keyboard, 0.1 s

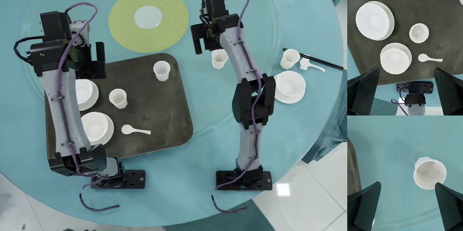R 115 879 597, -11 88 46, 97 0 23, 87. L -279 717 402, -2 88 47, 100 1 1, 87. Camera 1003, -3 94 35, 100 3 0

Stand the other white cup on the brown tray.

R> d8 f1 w1 e1
